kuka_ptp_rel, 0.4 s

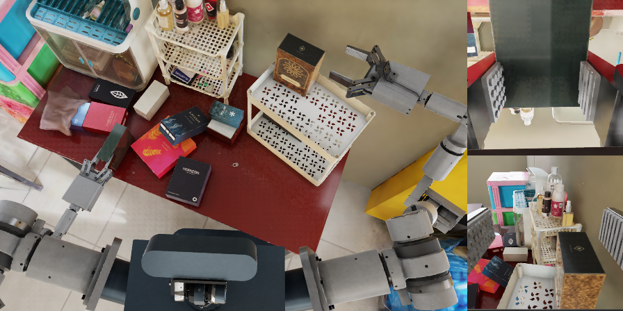R joints -77 72 143 -118 104 90 -32, 485 -284 555, 51 85 -13, 86 -51 3, 74. L joints 100 77 -56 -58 143 54 2, 376 415 94, 93 -35 -7, 35 94 -1, 38. Camera -40 -48 1334, 33 1 -94, 4 -100 0

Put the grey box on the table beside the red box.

R: GRIP(76.1)
L: PTP_REL {A1 -0.34, A2 0.31, A3 0.18, A4 1.05, A5 0.18, A6 0.53, A7 -0.31}
L: GRIP(0.0)
